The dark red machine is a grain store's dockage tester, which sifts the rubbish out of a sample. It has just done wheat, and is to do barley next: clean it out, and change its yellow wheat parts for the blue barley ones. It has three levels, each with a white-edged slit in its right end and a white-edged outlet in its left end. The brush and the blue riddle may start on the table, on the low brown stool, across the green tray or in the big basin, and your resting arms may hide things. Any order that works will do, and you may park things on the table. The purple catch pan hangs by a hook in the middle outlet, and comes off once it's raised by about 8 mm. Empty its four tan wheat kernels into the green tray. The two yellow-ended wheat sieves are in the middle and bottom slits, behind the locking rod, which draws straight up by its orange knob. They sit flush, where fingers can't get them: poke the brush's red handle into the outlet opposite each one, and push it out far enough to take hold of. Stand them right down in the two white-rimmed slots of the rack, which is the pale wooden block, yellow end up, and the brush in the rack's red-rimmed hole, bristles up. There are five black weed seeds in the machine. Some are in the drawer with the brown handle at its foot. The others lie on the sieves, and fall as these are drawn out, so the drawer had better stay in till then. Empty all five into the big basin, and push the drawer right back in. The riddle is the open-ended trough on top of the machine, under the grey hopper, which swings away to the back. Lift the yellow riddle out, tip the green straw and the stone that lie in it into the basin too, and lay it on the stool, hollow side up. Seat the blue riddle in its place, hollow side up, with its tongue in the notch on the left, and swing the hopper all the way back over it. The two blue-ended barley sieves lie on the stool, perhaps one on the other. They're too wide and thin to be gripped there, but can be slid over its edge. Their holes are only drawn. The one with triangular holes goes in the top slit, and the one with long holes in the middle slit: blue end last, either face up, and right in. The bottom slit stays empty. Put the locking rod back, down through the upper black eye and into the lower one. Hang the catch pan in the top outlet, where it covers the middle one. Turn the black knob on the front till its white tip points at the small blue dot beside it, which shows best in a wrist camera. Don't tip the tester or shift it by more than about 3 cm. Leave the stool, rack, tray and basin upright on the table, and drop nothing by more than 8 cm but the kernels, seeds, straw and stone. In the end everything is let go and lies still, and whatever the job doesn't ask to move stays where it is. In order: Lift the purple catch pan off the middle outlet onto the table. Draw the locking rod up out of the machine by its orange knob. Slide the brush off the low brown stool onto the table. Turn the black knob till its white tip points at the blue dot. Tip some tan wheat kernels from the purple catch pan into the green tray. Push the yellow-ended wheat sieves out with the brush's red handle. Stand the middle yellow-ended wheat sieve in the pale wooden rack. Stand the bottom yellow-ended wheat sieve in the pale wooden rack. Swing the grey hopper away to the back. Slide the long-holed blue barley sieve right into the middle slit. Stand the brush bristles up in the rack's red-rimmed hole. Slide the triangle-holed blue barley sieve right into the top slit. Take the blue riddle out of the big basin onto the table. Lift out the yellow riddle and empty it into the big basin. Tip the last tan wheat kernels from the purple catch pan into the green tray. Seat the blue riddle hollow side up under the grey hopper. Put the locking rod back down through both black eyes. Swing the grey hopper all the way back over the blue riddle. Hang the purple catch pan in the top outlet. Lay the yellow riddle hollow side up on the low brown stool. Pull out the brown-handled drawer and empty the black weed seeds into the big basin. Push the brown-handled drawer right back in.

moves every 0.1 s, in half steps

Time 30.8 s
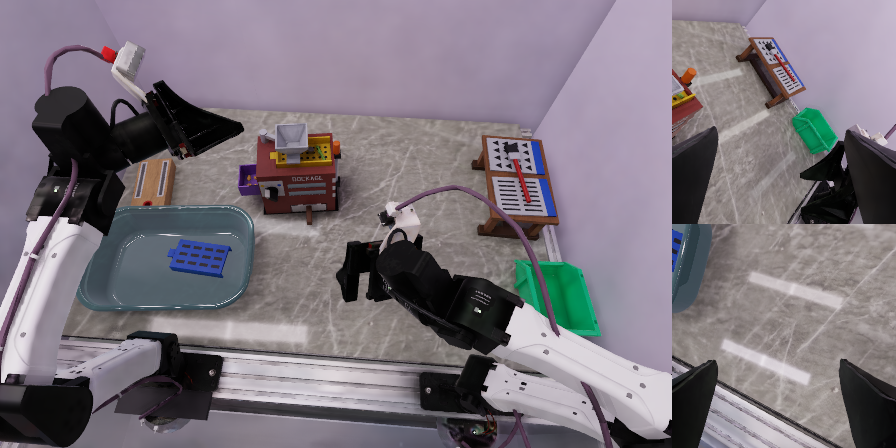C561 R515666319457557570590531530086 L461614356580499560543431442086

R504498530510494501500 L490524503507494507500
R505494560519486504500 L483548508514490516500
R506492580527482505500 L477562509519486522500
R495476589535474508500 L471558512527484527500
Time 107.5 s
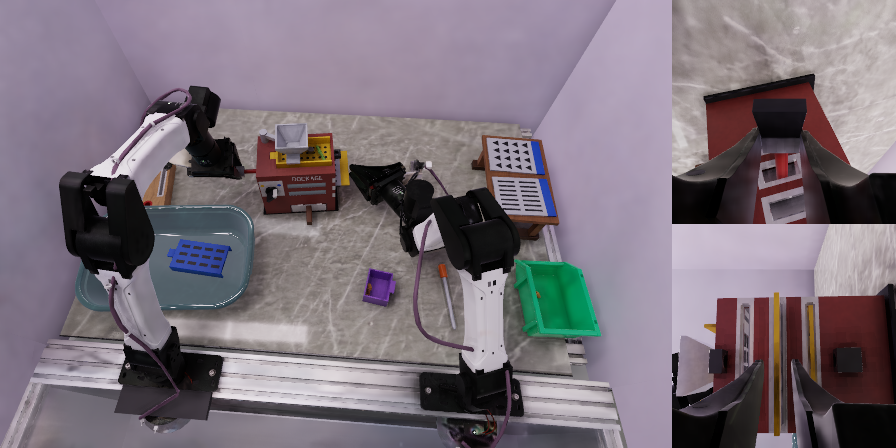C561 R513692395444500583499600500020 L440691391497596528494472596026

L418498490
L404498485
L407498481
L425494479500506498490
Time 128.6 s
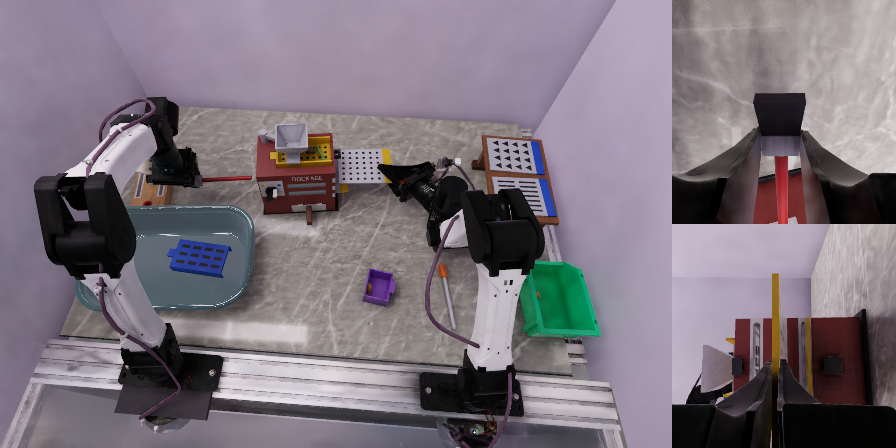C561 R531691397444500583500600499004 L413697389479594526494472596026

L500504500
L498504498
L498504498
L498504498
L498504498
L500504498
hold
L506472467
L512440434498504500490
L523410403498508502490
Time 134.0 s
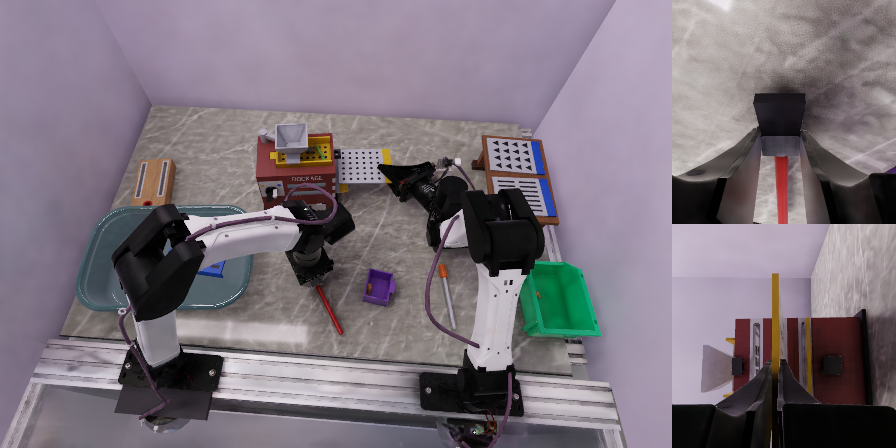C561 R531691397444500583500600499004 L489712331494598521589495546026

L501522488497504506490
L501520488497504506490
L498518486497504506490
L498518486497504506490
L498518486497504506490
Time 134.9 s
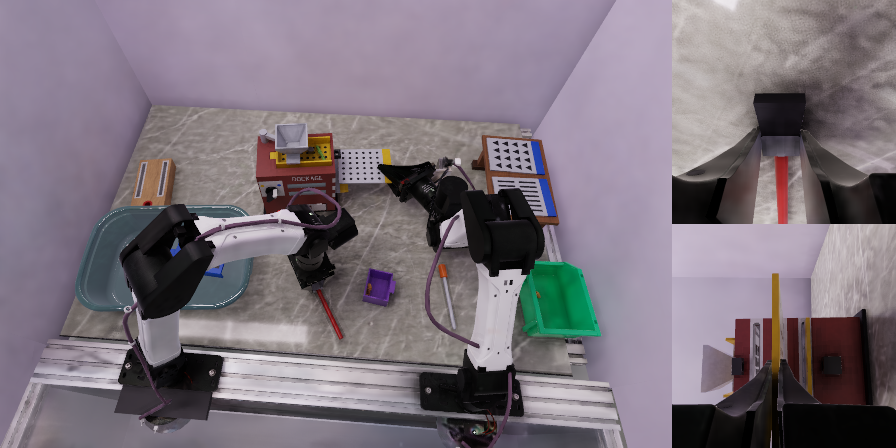C561 R531691397444500583500600499004 L489715330493598520590498544026

hold
R509488473502500500496 L498500500500500500517
R516476448 L498500500502500500518
R523464423504500498496 L498500500502500500517
R521442437512500499496
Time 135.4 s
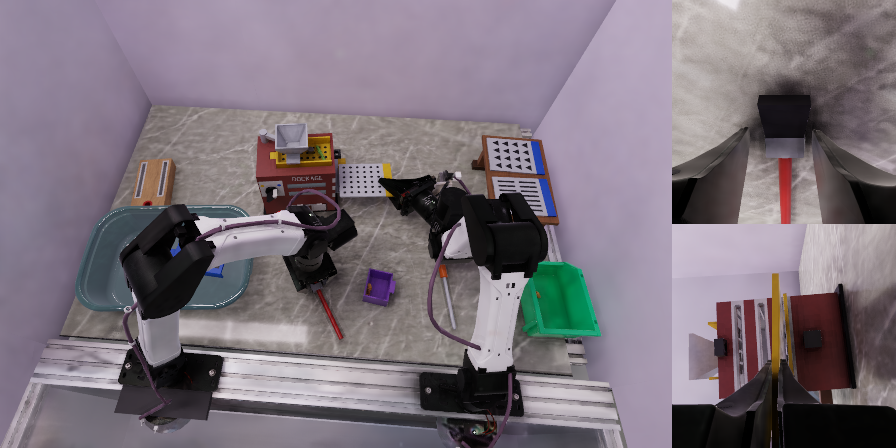C561 R532696389444507583500600492004 L488715329492598519590498544042

R523414441520498498496 L502496504
R523412437522498497496 L500496502
R522426419516496496496 L500496502
R516438434516496496496 L500496502
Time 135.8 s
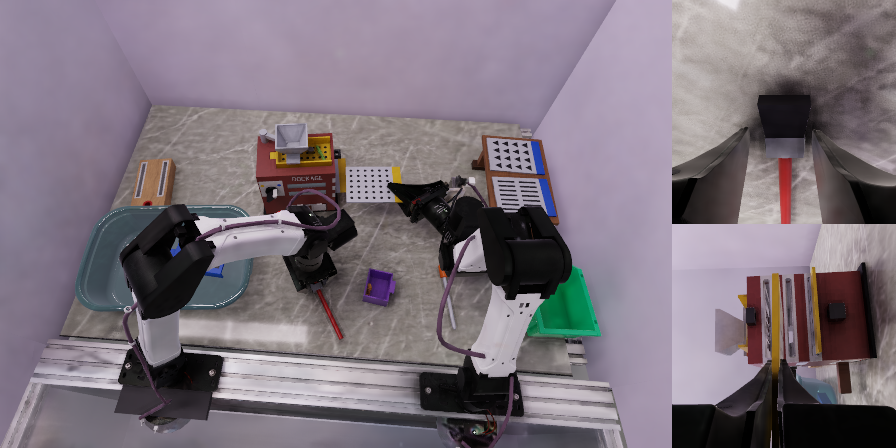C561 R535687379445503583500600496004 L488715329492598519590498544042

R514438434519494494496 L500496502
R514442432521494489496 L500496502
R518442415521494487496 L500496502
R512444432521494487496 L500496502
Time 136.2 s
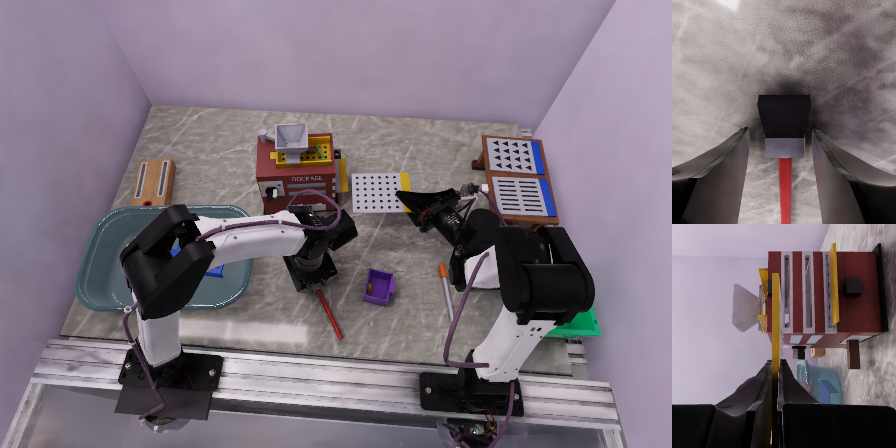C561 R538680369444499583502600502004 L488715329492598520590499544042

R506440433530492480496 L502466500
R502446433533490474496 L503438496
R499458438535490470496 L499410494504504498500
R496460450535490470496 L498384496506510497500
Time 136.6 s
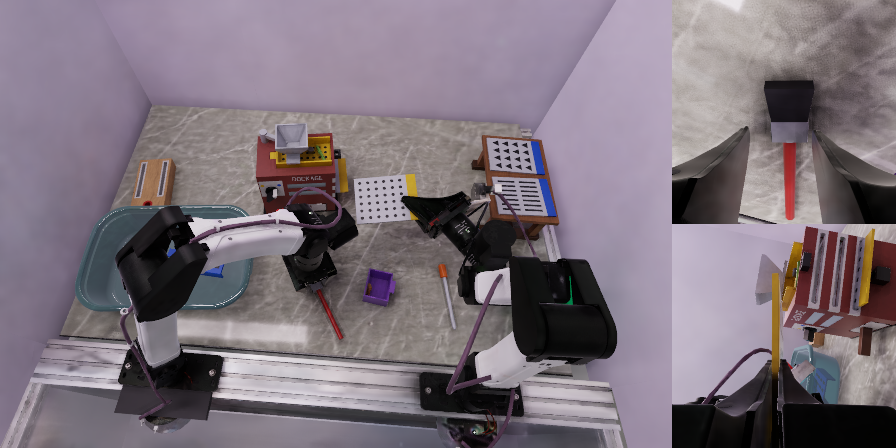C561 R539671361441491580511598519004 L488710329492598520590498543042

R492470465533490470496 L494374497508514497500
R495490474521492477496 L490404497504512500500
R495490474521494475496 L479414492506520503500
R495488472523494475496 L468416488509526505500
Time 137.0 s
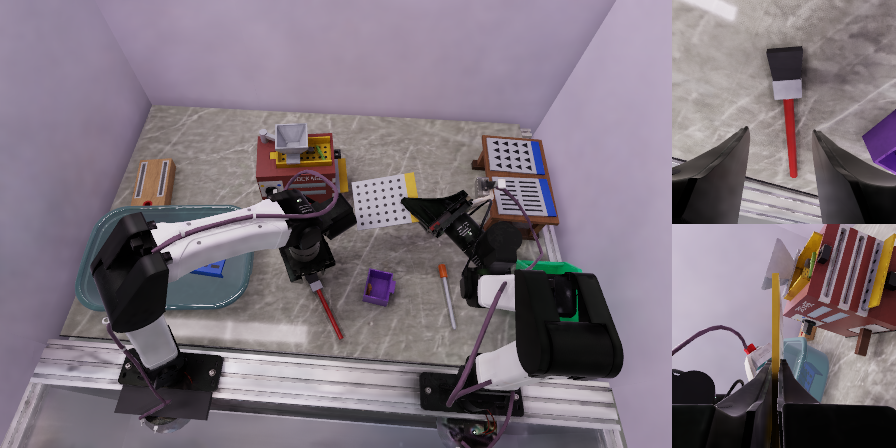C561 R538667358437488577520593531004 L487697328495597525593496537042

R494480470527494473496 L466408488510532503500
R494476470531494472496 L467392492514536500500
R494480470531494470496 L467386496516538498500
R495486472527494473496 L467396496516538500500
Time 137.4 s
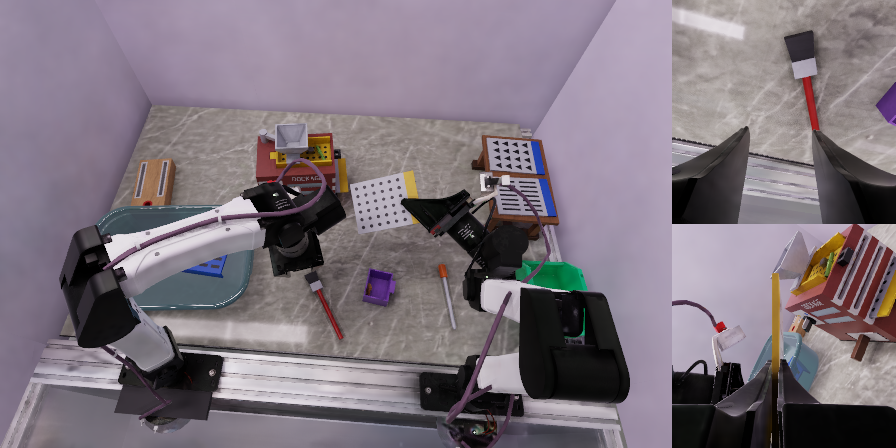C561 R537662354433483572529584546004 L482684327500595532597493521042

R492484469529492470496 L467398496516542502500
R492482467532492468496 L469398498519548504500
R495488472525494473496 L478416501515540504500
R495484472529494470496 L483418506516542502500
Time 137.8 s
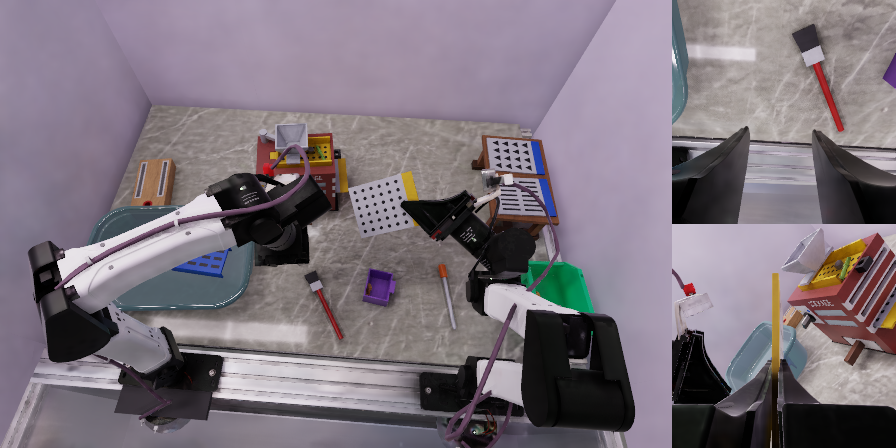C561 R536657350429480567537571560004 L478672326506592538600493502042

R495482472532494468496 L483420510518544502500
R492478469536492463496 L490418517522550501500
R492470467542492461496 L497414523524554499500
R490466465544490461496 L501416526526556499500
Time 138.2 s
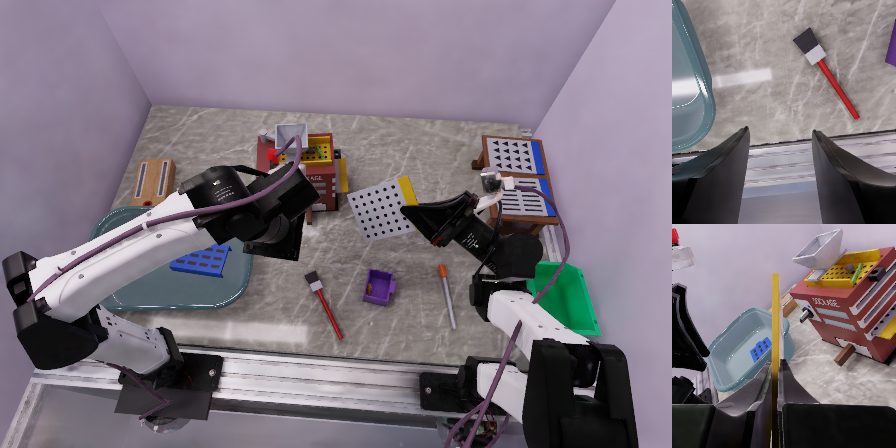C561 R535653345423480560543553573004 L477662327514589544598495479042

R488464467544490461496 L505422528526558499500
R488464469544490461496 L510424529526560499500
R488466471543490459496 L514420533528560495500
R488468471543490459496 L520416536527560491500
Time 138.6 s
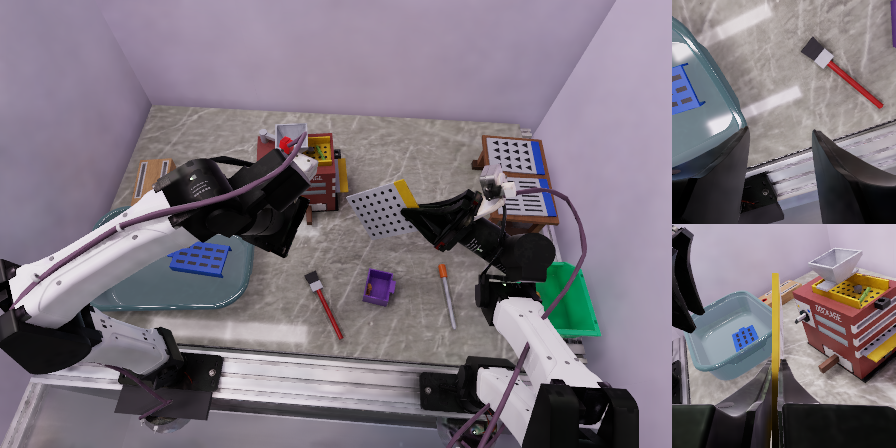C561 R533646340417480552547525585004 L476655330523585548588502453042

R488468469542490461496 L522416536527560489500
R486472467540490461496 L524414533527560487500
R486472467540490461496 L526414531527562487500
R486472467540488461496 L526412531527562487500
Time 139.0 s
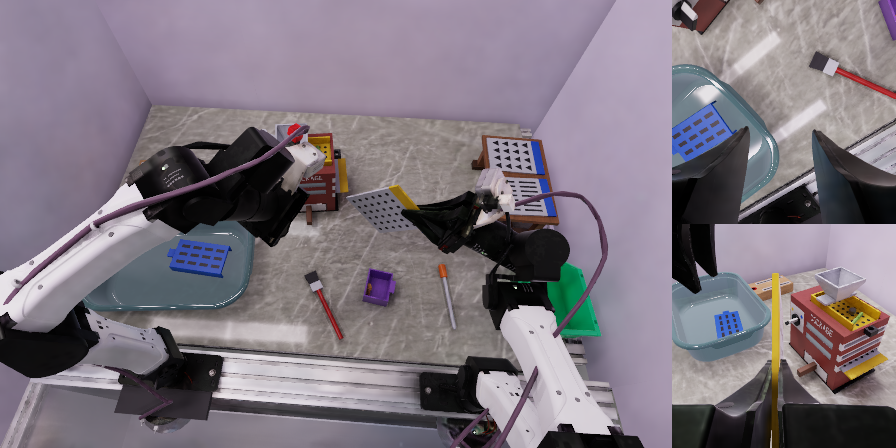C561 R531638335412484544545496589004 L476647334535581548573508432042

R486474467540490461496 L528410529529564486500
R483480474538490461496 L528410529529564486500
R477486479536490461496 L530412529529564486500
R461504507532490464496 L529416527527562487500
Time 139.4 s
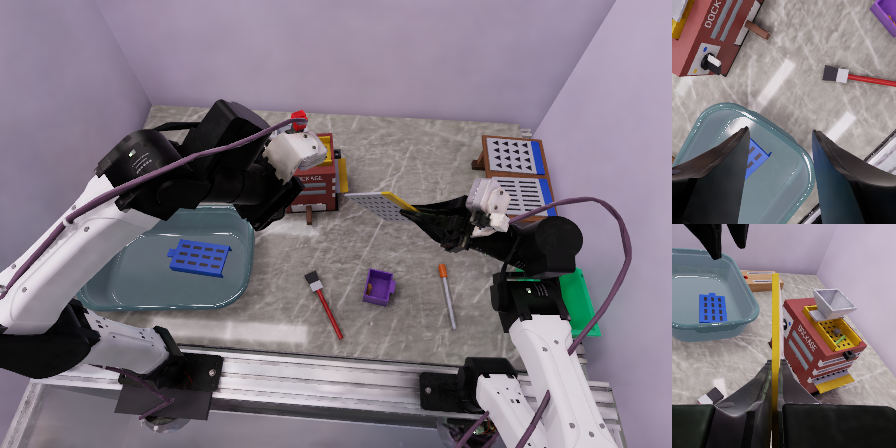C561 R528631331407491537538468587004 L477637337548575545554516417042

R448524534526492469496 L529422525525560487500
R449536548517496474496 L529442521519552490500
R456546570510504483496 L530456518515548494500
R461542577507508487496 L530464517513544494500
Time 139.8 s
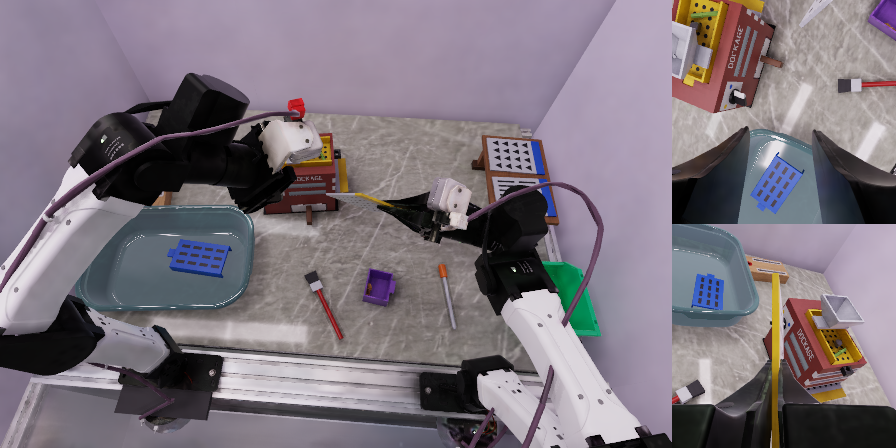C561 R519637337405499530528458586004 L478630340559570541535524409042

R457530576511508491496 L530462518513544494500
R465510559513506494496 L526466517511536493500
R463502563516506496496 L526468519511536493500
R461498565518504498496 L531472520511538491500
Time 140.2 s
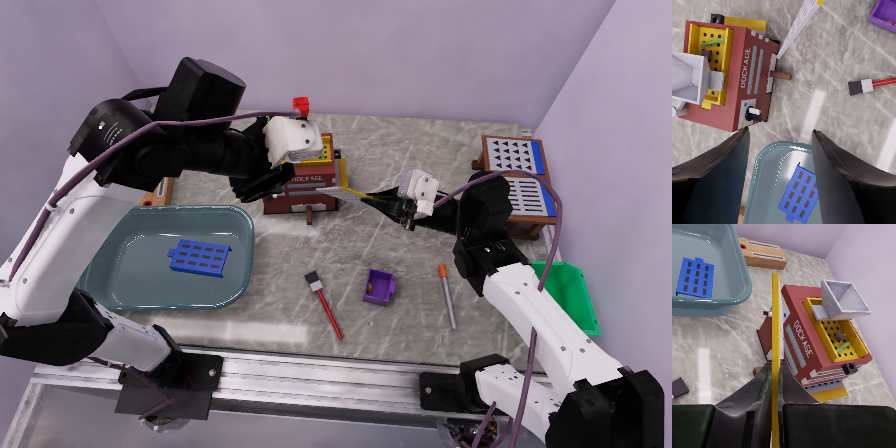C561 R513644346405503531527457586004 L480627343564568536522529407042

R450500572518502498496 L533474526513542490500
R459500559514502498496 L531476522511536491500
R478490537514504500496 L540480531513542490500
R492474517514504502496 L547480541517550490500
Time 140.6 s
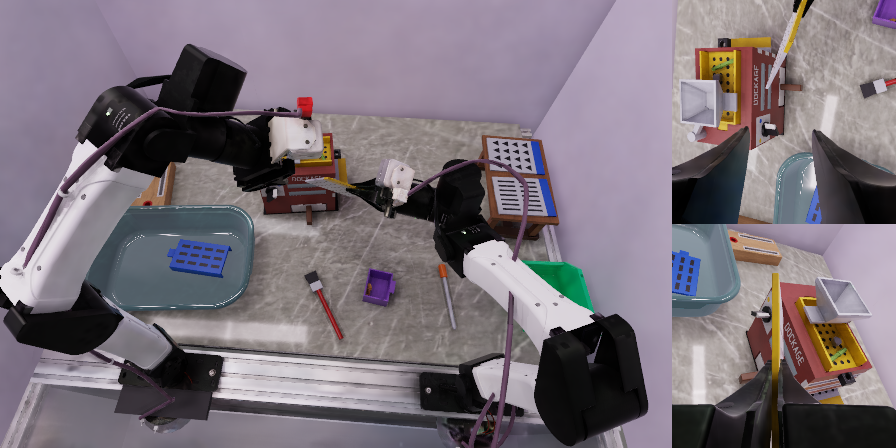C561 R508648354405504532527456585004 L483626346568567529507534406042

R499466508514502502496 L555486552519554490500
R498472504512500501496 L555494554519554490500
R496476502510500501496 L551494542517550490500
R496476502508500501496 L539486525513538488500
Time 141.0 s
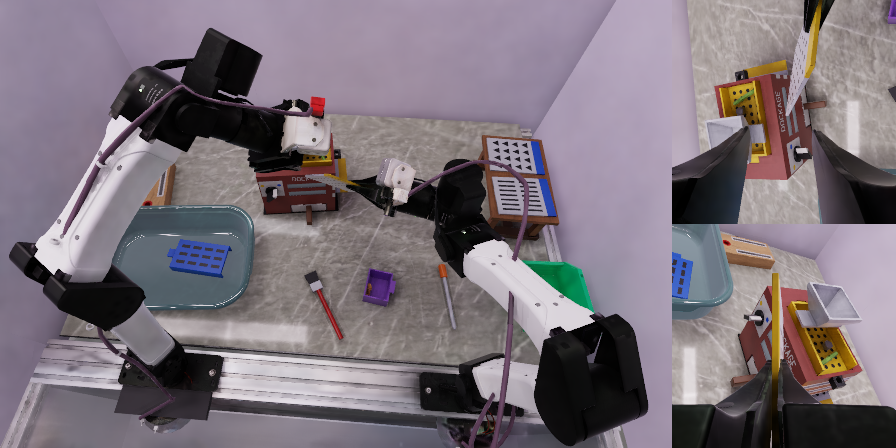C561 R508647354405502532528453584004 L488629355572566520488540409042

R498478502508500501496 L534480518510534487500
R498486500 L530480515508530487500
R500494498 L528482519508528487500
L526490519505524489500
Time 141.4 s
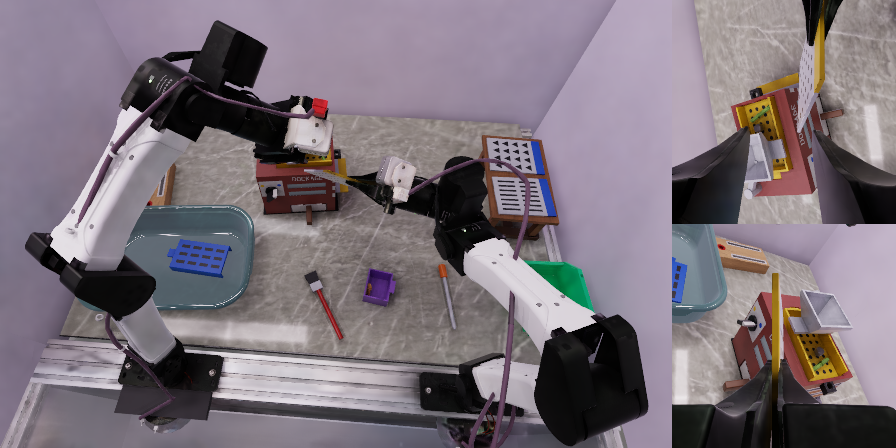C561 R507644355405501532528451582004 L491628357575565515479545413042

L524492517503522490500
L524488515503522490500
L522488515503522488500
L520488514503518488500
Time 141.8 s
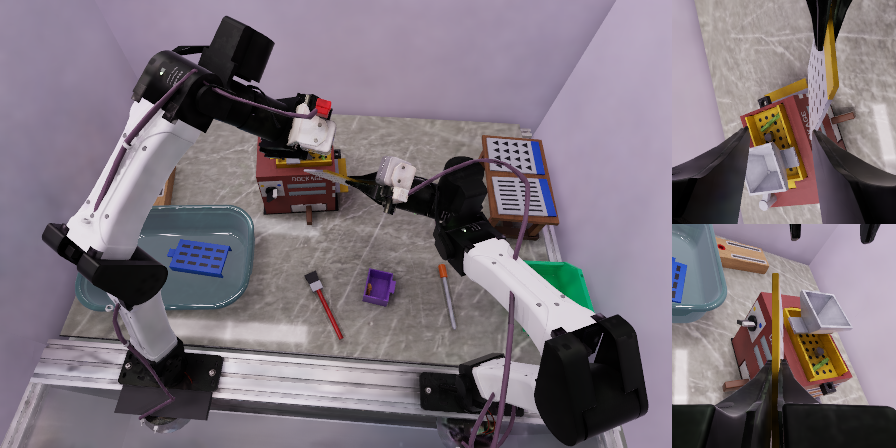C561 R507644355405501532528450582004 L493629360575565512473547416042

L515490508501514488500
L513486505499512488500
L512484503499510488500
L512486503497508488500
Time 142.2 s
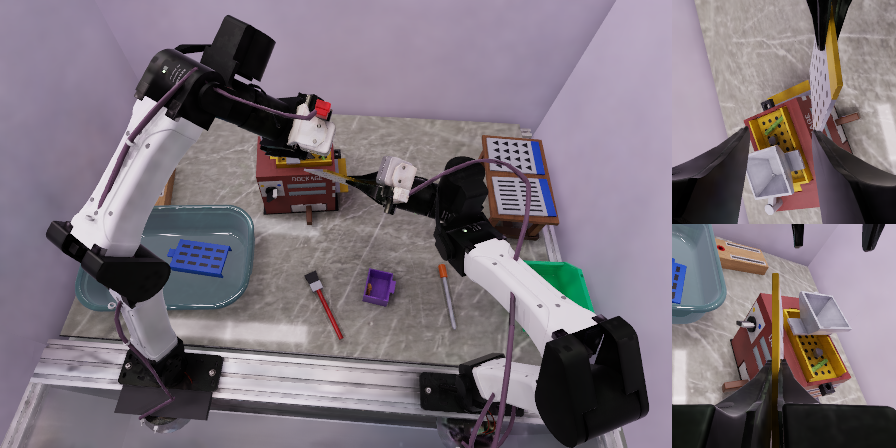C561 R507644354405500533528450582004 L494629360576565511471548417042

L510488503497508488500
R500504500 L510488503497508488500
R500504500 L510488503497506490500
L510490499497506492500
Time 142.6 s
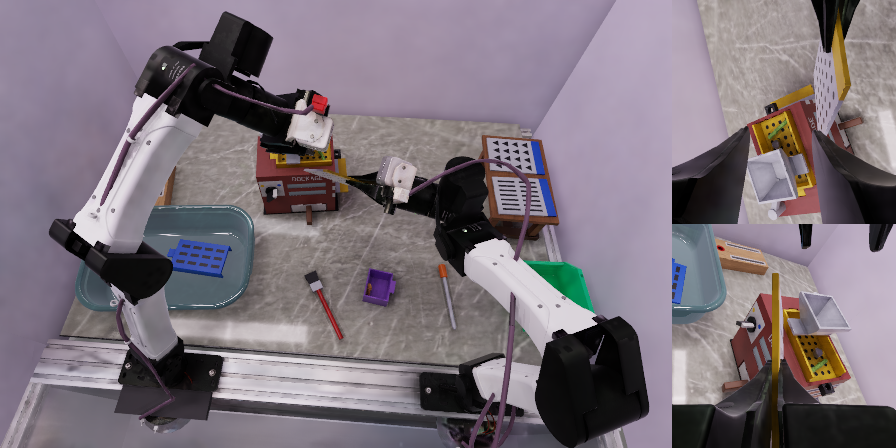C561 R507644354405500533528450582004 L494628361578562509471548418042

R500504500 L507494495497504494500
R500504500 L503498494
R500504500 L500500496
R500504500
